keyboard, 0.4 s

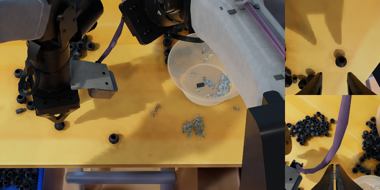R -11 573 474, -42 78 48, 76 1 65, 2. L -145 707 383, -9 99 -5, 27 -3 -96, 30. Camera 755, 0 87 50, 100 0 0

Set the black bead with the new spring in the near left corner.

R> a1 r1 w1 x2 L> a1 r1 w1 x1
